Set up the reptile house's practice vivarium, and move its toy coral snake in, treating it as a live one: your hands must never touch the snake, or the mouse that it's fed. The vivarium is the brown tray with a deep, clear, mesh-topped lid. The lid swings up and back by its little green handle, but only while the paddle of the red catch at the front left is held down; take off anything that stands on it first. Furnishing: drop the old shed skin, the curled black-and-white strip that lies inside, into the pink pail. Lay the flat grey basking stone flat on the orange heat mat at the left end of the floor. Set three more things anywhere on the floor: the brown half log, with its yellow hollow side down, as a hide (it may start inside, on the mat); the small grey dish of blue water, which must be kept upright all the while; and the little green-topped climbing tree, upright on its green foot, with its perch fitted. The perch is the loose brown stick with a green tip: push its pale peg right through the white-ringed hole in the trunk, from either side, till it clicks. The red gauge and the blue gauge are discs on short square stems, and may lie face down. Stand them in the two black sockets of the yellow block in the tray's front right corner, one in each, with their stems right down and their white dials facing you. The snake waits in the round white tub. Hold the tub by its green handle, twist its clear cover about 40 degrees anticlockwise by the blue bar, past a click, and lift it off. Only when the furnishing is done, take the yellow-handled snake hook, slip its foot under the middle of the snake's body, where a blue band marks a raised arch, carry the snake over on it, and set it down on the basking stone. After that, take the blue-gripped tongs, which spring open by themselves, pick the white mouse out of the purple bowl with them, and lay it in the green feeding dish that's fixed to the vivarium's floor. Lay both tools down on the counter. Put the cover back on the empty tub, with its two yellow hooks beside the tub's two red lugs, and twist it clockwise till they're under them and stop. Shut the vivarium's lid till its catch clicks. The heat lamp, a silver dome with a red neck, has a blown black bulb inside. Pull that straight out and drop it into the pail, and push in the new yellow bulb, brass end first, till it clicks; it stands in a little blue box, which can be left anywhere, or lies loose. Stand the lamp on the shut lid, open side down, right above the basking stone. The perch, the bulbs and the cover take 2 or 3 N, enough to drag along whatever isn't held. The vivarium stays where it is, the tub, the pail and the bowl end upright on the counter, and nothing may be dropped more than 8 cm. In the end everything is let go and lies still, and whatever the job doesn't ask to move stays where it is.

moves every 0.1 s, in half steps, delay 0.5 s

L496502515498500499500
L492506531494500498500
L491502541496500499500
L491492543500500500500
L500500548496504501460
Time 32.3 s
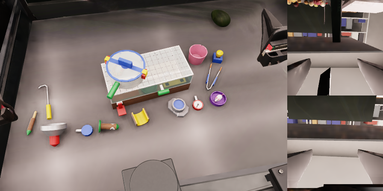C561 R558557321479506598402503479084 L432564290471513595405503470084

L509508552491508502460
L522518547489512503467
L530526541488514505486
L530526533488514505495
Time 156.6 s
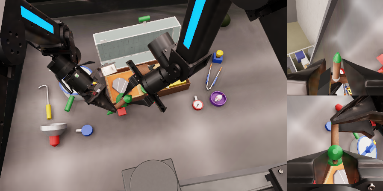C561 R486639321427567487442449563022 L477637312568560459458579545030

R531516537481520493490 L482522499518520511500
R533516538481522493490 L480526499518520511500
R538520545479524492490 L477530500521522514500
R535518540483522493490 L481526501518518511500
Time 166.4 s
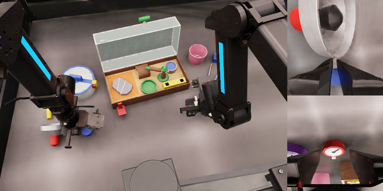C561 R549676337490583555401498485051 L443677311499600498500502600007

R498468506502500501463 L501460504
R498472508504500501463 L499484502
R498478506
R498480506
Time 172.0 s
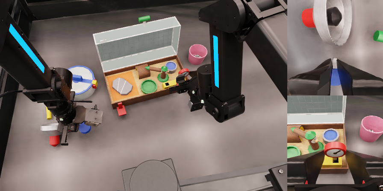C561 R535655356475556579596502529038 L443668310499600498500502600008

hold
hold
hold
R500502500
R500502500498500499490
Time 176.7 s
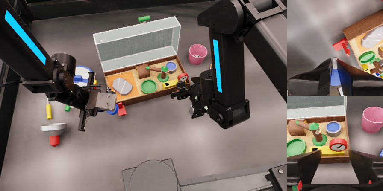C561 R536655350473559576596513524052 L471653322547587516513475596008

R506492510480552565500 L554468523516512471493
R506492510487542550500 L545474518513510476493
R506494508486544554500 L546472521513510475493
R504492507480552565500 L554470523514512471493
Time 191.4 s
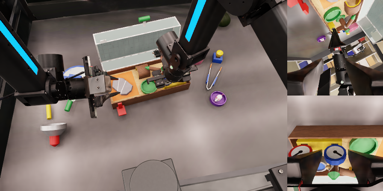C561 R521661352491595529404499471047 L480636333580546538484455588038

R501498496 L444532500482458499500
R501496498 L442532499480458497500
R501496498 L443532497480458497500
L443532495480458499500
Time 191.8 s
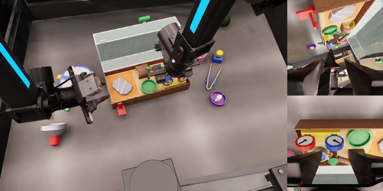C561 R521654351490595530404499471047 L470641332570550551461467586038

L443532495480458499500
L441532495482458499500
L441532495482458497500
L441530495482458497500
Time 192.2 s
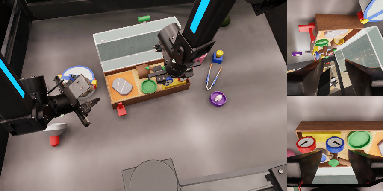C561 R521654351490595529404499471047 L462646331558555560442477578038

L441530495480458499500
L445528496482460499500
L452528495484466500500
L460524494486472498500
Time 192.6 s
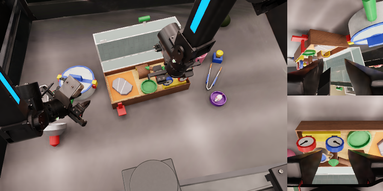C561 R521654351490595529404499471047 L451652330542563566422488561038

L474516495492482500500
L478512496493486502500
L478512496493486502500
L476512498493486502500
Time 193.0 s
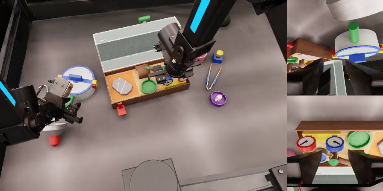C561 R521654351490595529404499471047 L442657329527570566409496541038

L478512498495486503500
L480512497495486503500
L480512497494486500500
L480510499496488501500
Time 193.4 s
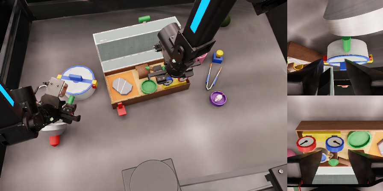C561 R521653351490595529404499471047 L438659328521574564405500531038

L484508498497492503500
L490506497
L494504498
L494502498
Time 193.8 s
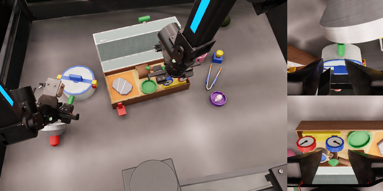C561 R521653351490595529404499471047 L435661328516576563403501524038

L496504499
L496502499
hold
hold
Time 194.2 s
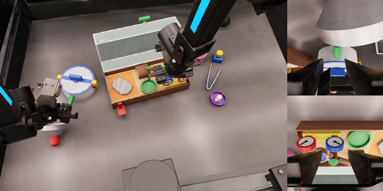C561 R521653351490595529404499471047 L433662328514577562402502520038

hold
hold
hold
L503524511
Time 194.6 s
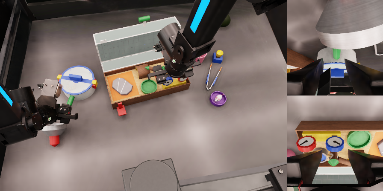C561 R521653351490595529404499471047 L433662327513577562402501519038

L505550520
L507550519
L504536516
L501522513
L502520507
L501512502497500497462
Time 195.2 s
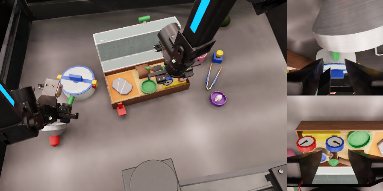C561 R521653351490595529404499471047 L433665329512577563402500520038

L502506501499500498462
L500502500499500498476
L502500501501500498484
L502500499499500498484
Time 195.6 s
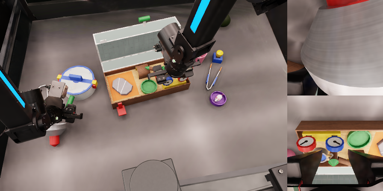C561 R521653351490595529404499471047 L433671332512577563402499520038

L502500501499500498484
L502488501
L502476501
L502456501
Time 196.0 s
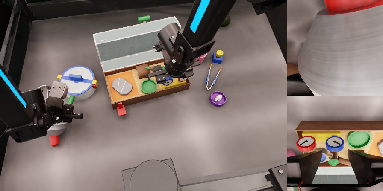C561 R521653351490595529404499471047 L433672332512577562402500519017

L500440506
L498450516508500500490
L496468522512500501490
L498482516508502502490
L497484518508502502490
L497484518508502500490
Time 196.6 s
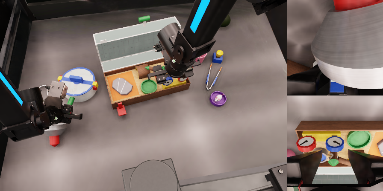C561 R521653351490595529404499471047 L434669329513580559402502519017

L497482520510500501490
L497484518508500500490
L498488514506502500490
L502496507
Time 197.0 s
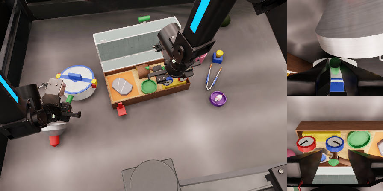C561 R521653351490595529404499471047 L434666329513580559402502519017

hold
hold
hold
hold
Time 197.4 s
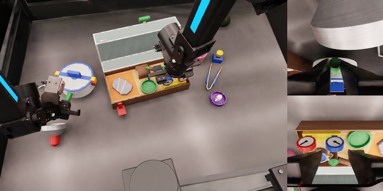C561 R521653351490595529404499471047 L433664331512578561402501519017

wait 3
R532476490503504503500 L507464488499508502490
R565452482507508504500 L513426475499518502490
R583438485511512507500 L518404470500524500490
R581436491512512509500 L519404468502526501490
R567444489510508509500 L523434459498526499490
R558450491510506509500 L525458455496526499490
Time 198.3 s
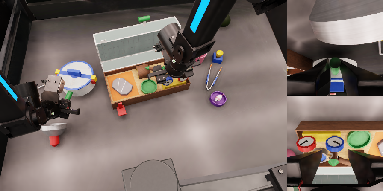C561 R522653350490595529404499471047 L434663331514578562402501520017

R550458491509504506500 L524472457494524498490
R550458491509504506500 L523482459496528499490
R553456489508506508500 L522488463497530497490
R550456491508506508500 L522492463497530497490
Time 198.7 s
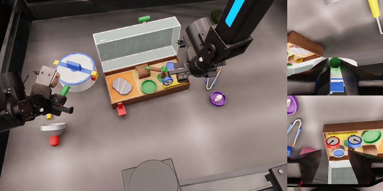C561 R538642346491594534402498479047 L436646327521576561406499533017

R552456491509504506500 L525496459497530497490
R553456489509504506500 L530498456497532495490
R550458491509504506500 L531500454497532495490
R551458489509504506500 L530502456498532493490
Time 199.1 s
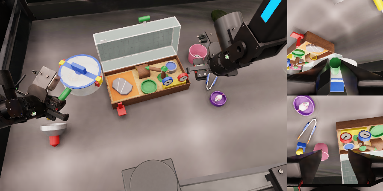C561 R547635343490592538402496482047 L439640322528577557411499545017

R554456485507504506500 L530504456498532493490
R552460485505504505500 L530504458496530493490
R552460485506504508500 L532512457496530493490
R552458483506504508500 L533518455496532493490
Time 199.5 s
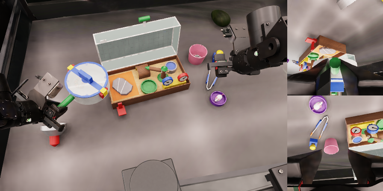C561 R560625340488589544401493488047 L442639315538578550422498562017

R550458484507504506500 L533520453494530490490
R500486484505488503513 L533536453494528490490
R455512482503472503513 L536552450494526490490
R442518484503468503507 L534552451494522490490
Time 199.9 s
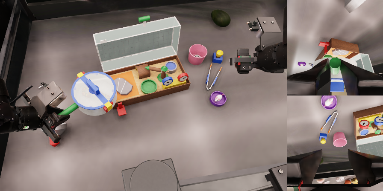C561 R569618338488587548401491492047 L444640310545578544432497574017

R444516491506468502500 L532552457496520491490
R440518490506468502500 L531558463496520491490
R443516489506470502500 L530554465494518490490
R441518488506468502500 L531554463495518488490
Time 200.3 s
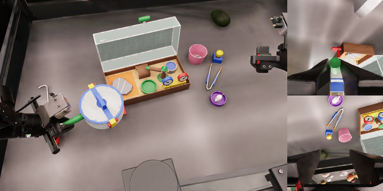C561 R576613334486585551401489491056 L448646304552579534448497585017

R433522486506464502500 L529558462495516488490
R445516489506470502500 L526542464493512488490
R445516489506470502500 L524526471493506488490
R437520487506466502500 L520518479492502490490
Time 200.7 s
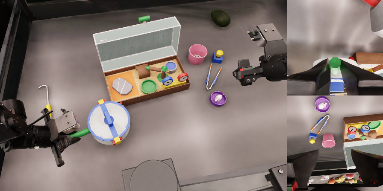C561 R565617331476585547405489472060 L450658299555579528459497591017

R443516487505470503500 L521514477490500489490
R443514489505470503500 L519510476490500489490
R435520487505466503500 L515510475490500491490
R443516487503472503500 L513510475489500493490
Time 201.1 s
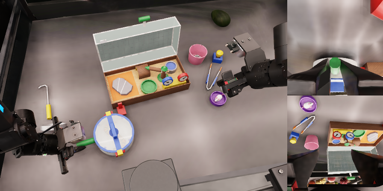C561 R555621327468584543412490454060 L452669297557579523467496594017

R443516487505470503500 L511506474488500497490
R436520485505466503500 L509504473488502497490
R446516486503470503500 L510504472488502497490
R444516485503470503500 L509504473488502497490
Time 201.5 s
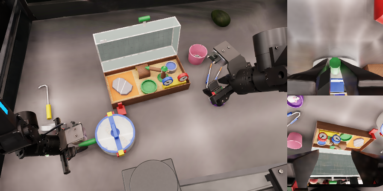C561 R545626324460584537422491438060 L453671297559577524467496594017

R437522481503466503500 L509504473488500499490
R445518481503472503500 L509504475488500499490
R444516483503472503500 L507504481492500498490
R437522481503466503500 L503502488
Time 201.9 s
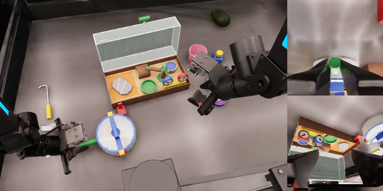C561 R535630321454583530436492424060 L453672297560576524467496594017

R447518482501470502500 L502500492
R448520478499470502500 L502500494
R438524475500466500500 L501500496
R447520475499470502500
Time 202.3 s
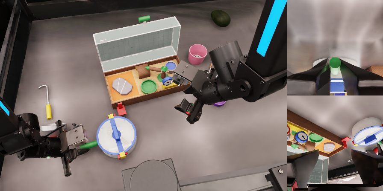C561 R525634318449583523451494413060 L454672295561577522467499595017

R449522474499470502500
R443526472499466502500
R449520474499470502500
R449520474498470501500
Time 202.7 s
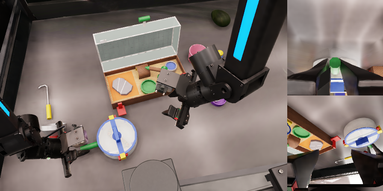C561 R516637317446583516465496406060 L454672294561576521468500595017

R443526472500466500500
R451522472498470499500
R454522471498470499500
R455524475498472499500
